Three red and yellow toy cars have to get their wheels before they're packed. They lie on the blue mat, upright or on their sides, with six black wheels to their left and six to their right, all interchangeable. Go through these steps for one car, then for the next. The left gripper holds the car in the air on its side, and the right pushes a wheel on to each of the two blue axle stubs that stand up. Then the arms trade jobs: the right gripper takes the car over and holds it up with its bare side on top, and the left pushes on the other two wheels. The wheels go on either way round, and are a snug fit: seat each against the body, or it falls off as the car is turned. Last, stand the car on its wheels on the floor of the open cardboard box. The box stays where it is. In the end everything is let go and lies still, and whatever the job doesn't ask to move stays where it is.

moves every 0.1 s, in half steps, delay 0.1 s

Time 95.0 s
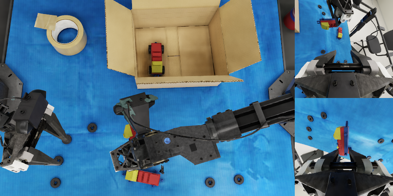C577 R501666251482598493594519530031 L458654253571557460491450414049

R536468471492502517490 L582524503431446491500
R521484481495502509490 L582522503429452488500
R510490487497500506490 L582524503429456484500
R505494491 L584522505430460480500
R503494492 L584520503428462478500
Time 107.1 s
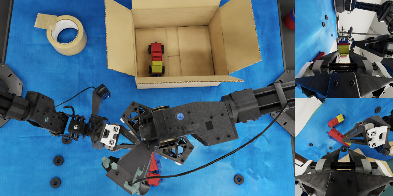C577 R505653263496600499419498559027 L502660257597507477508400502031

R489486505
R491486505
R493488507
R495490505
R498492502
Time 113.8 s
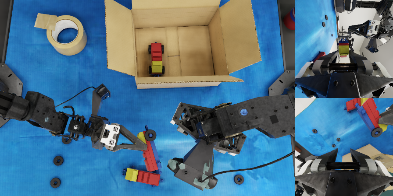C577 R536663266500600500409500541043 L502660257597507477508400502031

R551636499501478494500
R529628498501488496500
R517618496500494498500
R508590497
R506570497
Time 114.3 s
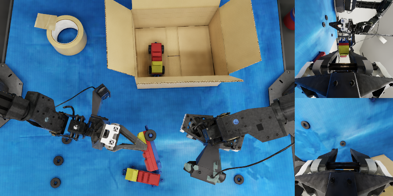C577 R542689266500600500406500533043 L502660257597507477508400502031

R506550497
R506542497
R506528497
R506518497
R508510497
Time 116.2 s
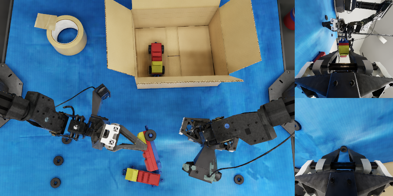C577 R543696266502600501405502532027 L502660257597507477508400502031

R498500500500500500490
R496498499500500500490
R498472500
R496444499
R490398497499504504490
R485364494499506506490
R474346486499518506490
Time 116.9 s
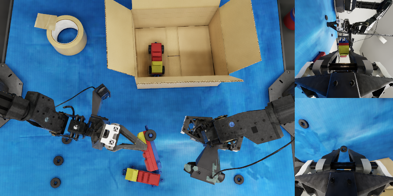C577 R543680266503600501406503534027 L502660257597507477508400502031

R464340481497528506490
R444354470499550506490
R429366460499566506490
R416404452497578506490
R412436450497582508490
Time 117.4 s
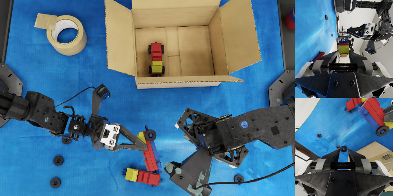C577 R529654259502600500432501573027 L502660257597507477508400502031

R410456449495584509490
R410462449495582509490
R417470454494570511490
R427476460494560511490
R445492472495540509490
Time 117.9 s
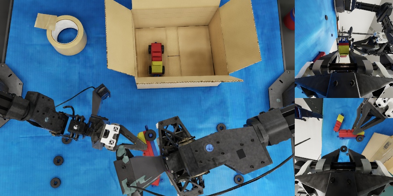C577 R513650250497600499479501598027 L502660257597507477508400502031

R460502480497520508490
R477500491499508506490
R487492494499504506490
R490484497499502506490
R492482499497502506490
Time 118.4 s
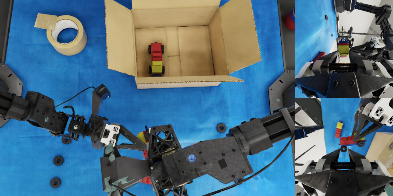C577 R509653248497600499487501599027 L502660257597507477508400502031

R492482499497502506490
R494482499499502506490
R494486501
R496488501
R498490500
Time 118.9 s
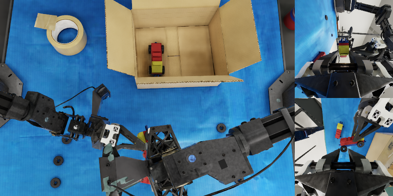C577 R508652247495600498488501599027 L502660257597507477508400502031

R500492500
R502494500
R500492500
R502494500
hold
hold
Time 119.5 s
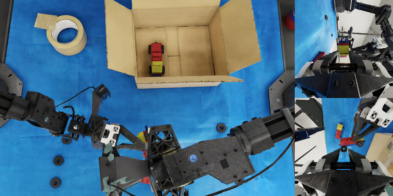C577 R508651247494600498488501599027 L502660257597507477508400502031

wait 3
R502508500
R504516501
R504516501
R506514501
R504510501
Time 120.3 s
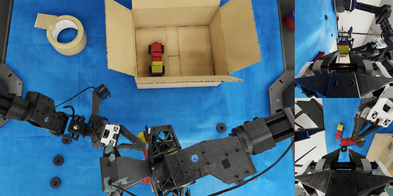C577 R508652247493600498488501599027 L502660257597507477508400502031

R504510501
R504510503
R504510503
R502512502
R502514500
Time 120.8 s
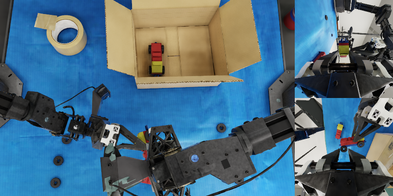C577 R509653247494600498488501599027 L502660257597507477508400502031

R500518500
R498520500
R498520500
R498522500
R500522500
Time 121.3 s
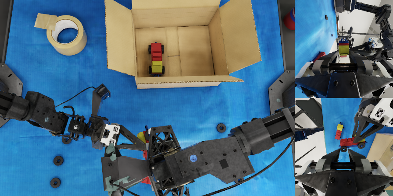C577 R508655247493600498488501599027 L502660257597507477508400502031

R498518500
R500518502
R502516502
R502516502
R500516502
R502518502
R500516502
R502516502
R502516502
R504504503
R508492503
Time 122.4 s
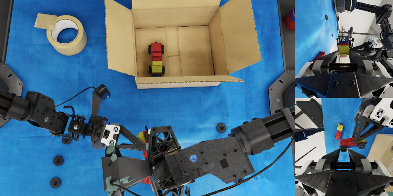C577 R508655247493600498488501599027 L502660257597508477508400502031

R510496503
R506498503 L498504500
R506502503 L498506500
R506504503 L498504500
R502506500 L498504498
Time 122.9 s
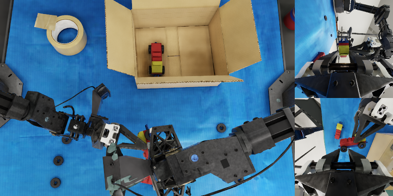C577 R509655248493600499488501599027 L502660258597506477507400502031

R500510498 L498506500
R496512497 L498504498
R494514497
R494514497 L498504498
R496512497
R496510497
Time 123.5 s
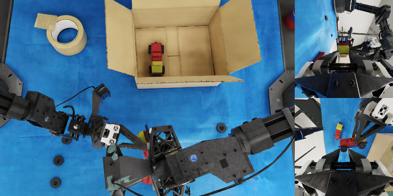C577 R509656248493600498488501599027 L502660258597507477508400502031

R496510497
R496510499
R496508499
R496506499
R496504499
hold
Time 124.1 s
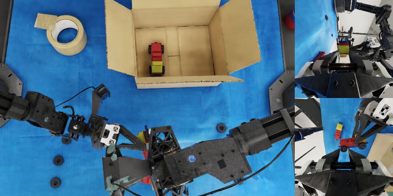C577 R509657247494600498488501599027 L501660257597508477508400502031

hold
L502498502
hold
hold
L502498502
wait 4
R500500500500500500518
R500500500500500500518
R500498500500500500512
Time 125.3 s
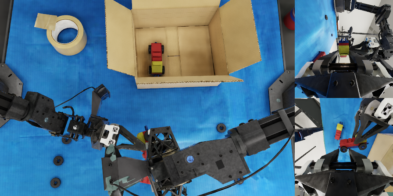C577 R509658247495600498488501599043 L501660257597507477508400502031

hold
R500496500
hold
R500496500
R500476502 L500502500492498515490
R502454500 L500500500486496528490
R502430500500482502506 L500496500473492547490
R504418501502464502506 L500494498463488562490
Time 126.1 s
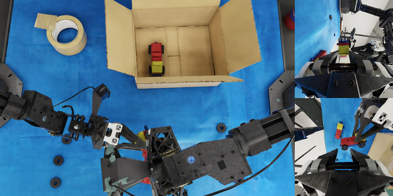C577 R509652247496600499484501599046 L502661258595521478523403511031

R504440501506438501500 L498494498458486571490
R504464499506422501500 L494496497458484575490
R500488498508414501500 L495496503457480577490
R501498496508412499500 L496494501457480579490
R501502494506412499500 L496494501459480579490
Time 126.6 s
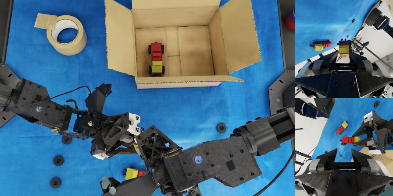C577 R509646248496600501427497568049 L501661257570567475569445547031

R501502492506412499500 L496492499459482579490
R501502492506410499500 L494500499466486572490
R501504492506410497500 L494502499471490565490
R503504492506410497500 L494500497479494548490
R501504492506412497500 L496500497483494536490
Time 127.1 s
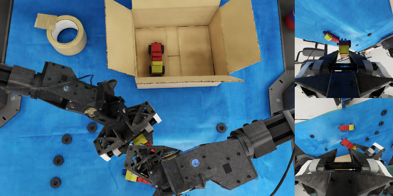C577 R509647248497600503401497510049 L500661258538585464579489560031

R497506495507412495500 L496500497491496521490
R494508497507414495500 L496502497494498511490
R487512504505424495500
R480512511503434496500
R475514519501456496500
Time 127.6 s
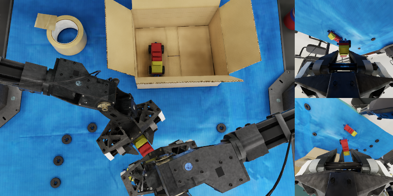C577 R507650248498600505417501444049 L500661257532587462579498561031

R468512526500476498500
R479508519500490500500
R490502511
hold
hold
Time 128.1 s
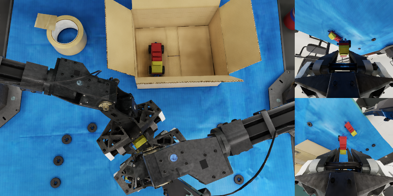C577 R503651251498600505421501438049 L500661257531587461579499562031

hold
hold
hold
hold
R501510504500502502500
R505520507497502504500
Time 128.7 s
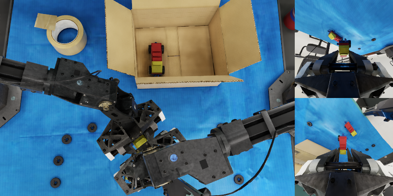C577 R503652251497600505422501438049 L500661257531587461579499562031

R507530509499502504500
R509526509499502506500
R505524507499502506500
R505526505
R503524505
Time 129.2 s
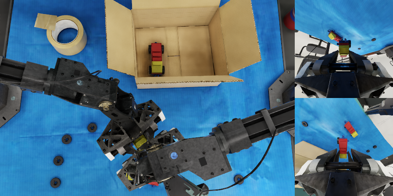C577 R503660252495600504422499438049 L500661257531587461579499562031

R503520505
R503510505
R505502505
R505500505
R505498505
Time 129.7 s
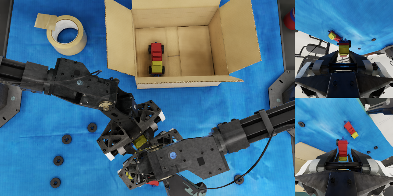C577 R503663252494600504422498438049 L500661257531587461579499562031

R505498505
R505498505
R503494505
R502492502
R502496502
hold
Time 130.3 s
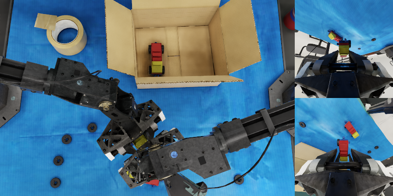C577 R504662252494600504421498439049 L500661257531587461579499562031

hold
hold
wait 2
R500500498500500500468
R500500498498500500468
R500500498500500500481
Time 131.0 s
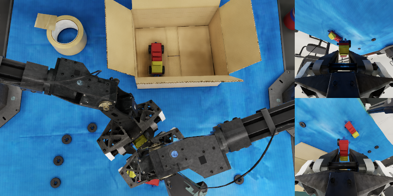C577 R504662252494600504421498439031 L500661257531587461579499562031

R500500500500500500487
R500500500500500500487
R500500500500500500487
L500500498500500500514
L500500500500500500514
L500502500500500500511
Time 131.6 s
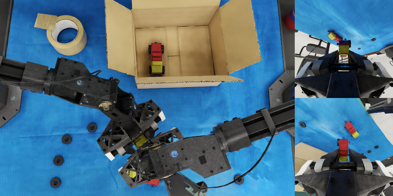C577 R504662252494600504421498439031 L500661257531587461579499562042

hold
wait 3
L492474511
L483452524
L465424523
L451410520
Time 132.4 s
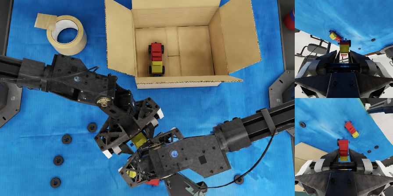C577 R504662252494600504421498439031 L496654260531587461579500562043

R500502498492502513490 L418430479502496498500
R498502498483504524490 L387460440
R494498497469510546490 L366490413508512499500
R492498499462514559490 L359506408515526496500
R490498497458518569490 L389526457530548490500
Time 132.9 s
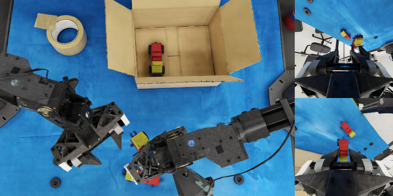C577 R503663252466593488423465447031 L473646248530588464583494556043

R492500497456522571490 L417542501540566487500
R492502497458522571490 L452552542546576490500
R492502499460522569490 L472556561547578496500
R494502499463522566490 L481558568546578502500
R494500497465522566490 L484564575546578506500
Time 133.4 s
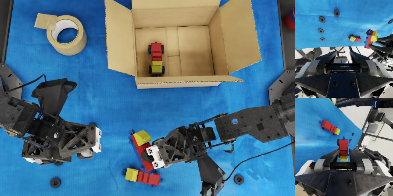C577 R501662253424560475445421474031 L464654254522595478598478501043

R497502494469522564490 L486572577543580512500
R499506490473520563490 L484578575540582516500
R501514492480516556490 L484604571534576521500
R503516492485514550490 L485624565529568522500
R503516494489510537490 L488632543518542517500
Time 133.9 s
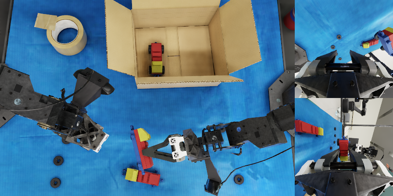C577 R500660253403513482487401496031 L463672269505600497580494440043

R505516491493506525490 L491626523509518509500
R505518493496502512490 L490602511503506505500
R505518491 L489580509
R505520491 L489558507
R505520491 L489548507
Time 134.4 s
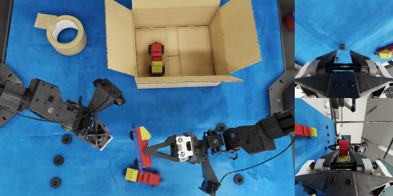C577 R500659254401500486500400499031 L463691271502600499576498435043

R506522489 L489532507
R506520489 L489520507
R503514490 L489512507
R503506496 L489510507
R502506498 L487510506
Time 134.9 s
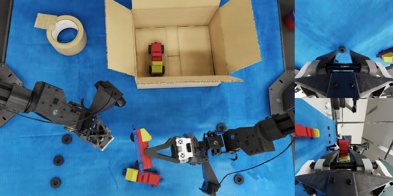C577 R500662253401502485498400500031 L463695271502600500575498434043

L491506505
L495504503
hold
hold
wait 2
L498500502500500500473
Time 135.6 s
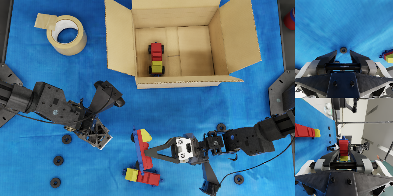C577 R501662252401502485498400499031 L462695272501600500575499434043

L500500500500500500473
L500500500500500500483
L500500500500500500490
L500500498500500500490
L500500500500500500490
L500474498
L500448498
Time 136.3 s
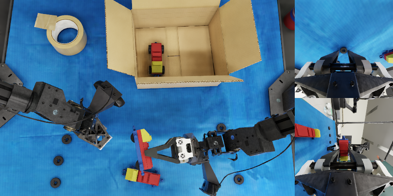C577 R501662252401502485498400499031 L461695272500600501575501434027

L508402485501504496490
L516370470499508494490
L524354457499510496490
L527350451498510498490
L543354447498506498490
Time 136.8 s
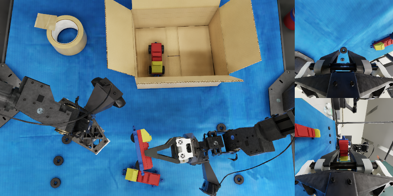C577 R501662252401502485498400499031 L464669267498600501571502430027

L558358445500502500490
L581390436
L597420428
L610450430498496498490
L615466439499492496490
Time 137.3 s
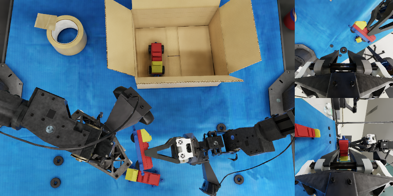C577 R501662252401502485498400499031 L481651255497600502572503430027

L602482447497492495490
L587490451495494491490
L558500461497496494490
L534506470497498494490
L515500480
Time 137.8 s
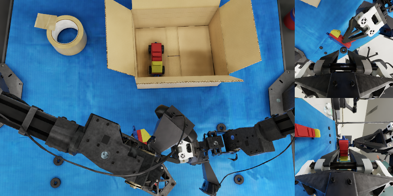C577 R501662252401502485498400499031 L498653248498600501575502434027

L506490485497500494490
L504482486497500494490
L502482488
L499482490
L499482490
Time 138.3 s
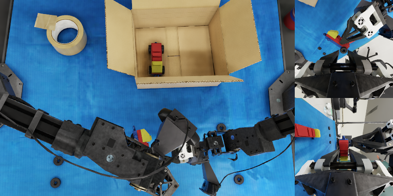C577 R501662252401502485498400499031 L499654247499600501575501434027

L501482490
L501482494
L500486498
L500490500
L500492500
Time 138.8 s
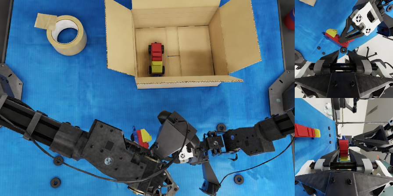C577 R501662252401502485498400499031 L499653246500600500575500434027

L500492500
L500496502
hold
hold
hold
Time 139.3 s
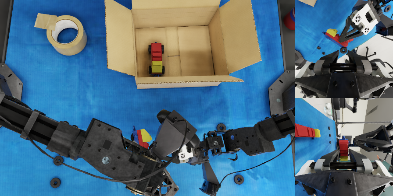C577 R501662252401502485498400499031 L499652246501600500575499434027

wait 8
L499508504
L497512504
L495512505
L497506504
hold
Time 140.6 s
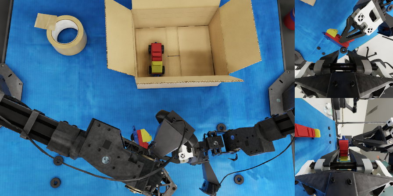C577 R501662252401502485498400499031 L498654246501600500575499434027

hold
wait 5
L501506504
L501512504
L502514502
L501516504
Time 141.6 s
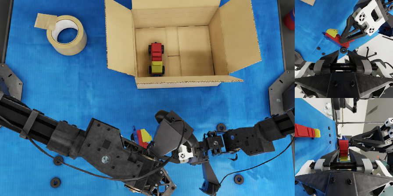C577 R501662252401502485498400499031 L498655246501600499575499434027

L502520502
L500522502
L498520502
L498514500
L500508500
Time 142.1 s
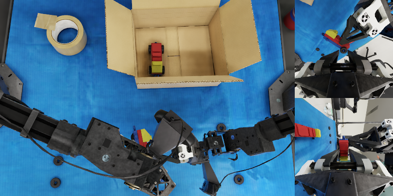C577 R501662252401502485498400499031 L498657247502600499575498434027

L500508500
L500508500
L500508500
L500508498
L500508498
L500508500
L500506500
L500506500
L500508502
L500506500
hold
R498496498 L500504502
hold
R498496498 L498502500500500502518
L500502500500500502518
